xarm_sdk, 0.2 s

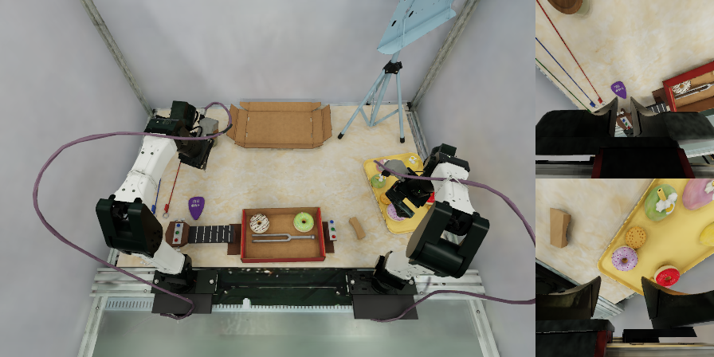R 228 -404 97, 20 20 -96, 73 -68 1, 79. L 330 256 189, 34 -15 -93, -42 -91 0, 24. Camera -162 0 960, 50 4 -87, 1 -100 -4
right.set_servo_cartesian([228.0, -404.4, 97.1, 179.7, -16.6, 46.9])
right.set_gripper_position(746)
left.set_servo_cartesian([329.6, 255.6, 188.5, -179.9, -21.6, -24.6])
left.set_gripper_position(226)

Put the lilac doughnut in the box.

right.set_servo_cartesian([234.5, -400.2, 88.9, 180.1, -20.8, 49.4])
right.set_gripper_position(754)
left.set_servo_cartesian([329.6, 255.8, 188.4, -180.0, -21.6, -24.6])
